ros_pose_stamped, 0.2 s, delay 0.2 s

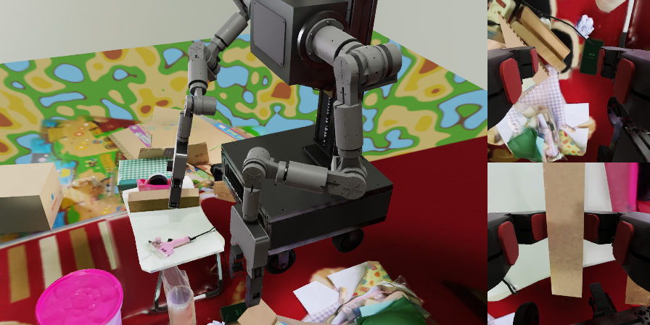R 511 -132 265, 19 -7 -98, -30 -95 1, 13. L 410 396 270, 6 0 -100, -1 -100 0, 106. Base. Camera 773 1306 1435, -31 -77 -56, -93 37 0
right_pose: {position: {x: 0.5106, y: -0.1321, z: 0.2651}, orientation: {x: 0.983, y: -0.152, z: 0.099, w: 0.020}}
right_gripper: {position: 0.0131}
left_pose: {position: {x: 0.4099, y: 0.3957, z: 0.2702}, orientation: {x: 0.999, y: -0.007, z: 0.032, w: 0.002}}
left_gripper: {position: 0.1060}
base: {forward: 0.0000, left: 0.0000, turn_left: 0.000}

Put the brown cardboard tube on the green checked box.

right_pose: {position: {x: 0.5450, y: -0.1365, z: 0.3442}, orientation: {x: 0.987, y: -0.133, z: 0.089, w: 0.003}}
right_gripper: {position: 0.0039}
left_pose: {position: {x: 0.4098, y: 0.3956, z: 0.2701}, orientation: {x: 0.999, y: -0.007, z: 0.032, w: 0.003}}
